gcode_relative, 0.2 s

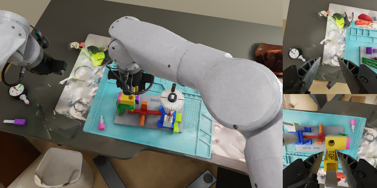R 445 128 130, 0 0 -100, -3 100 0, 36. L 442 391 166, 25 1 -97, 6 -100 0, 47. Camera 83 40 790, 47 7 -88, 16 -99 0

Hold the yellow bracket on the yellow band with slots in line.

T1 G91 G1 X-0.4 Y0.8 Z-1.5 A0.6 B0.2 C-0.2 S0.0
T2 G91 G1 X0.0 Y0.0 Z0.0 A0.0 B0.0 C0.0 S47.4
